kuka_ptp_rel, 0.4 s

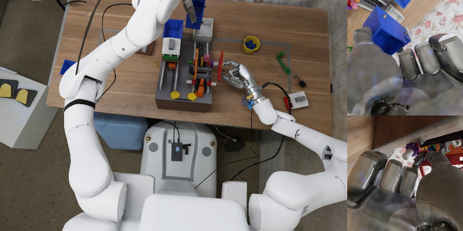R joints -8 -71 -101 -97 29 39 -32, 508 -131 154, 16 94 -31, -97 21 12, 16, tips -58 -147 234, -55 -172 234, -29 -143 139, -8 -144 134, 11 -149 126. L joints -10 31 46 -112 44 31 -78, 597 22 409, 2 4 -100, 100 -5 2, 61, tips -72 133 222, -73 210 223, -33 153 124, -12 156 120, 8 161 112. Camera 107 43 1037, 20 2 -98, 8 -100 0

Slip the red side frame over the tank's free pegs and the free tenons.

R: GRIP(0.0)
L: PTP_REL {A1 -1.34, A2 0.84, A3 8.20, A4 -5.39, A5 -0.08, A6 12.17, A7 1.33}
L: GRIP(17.2)
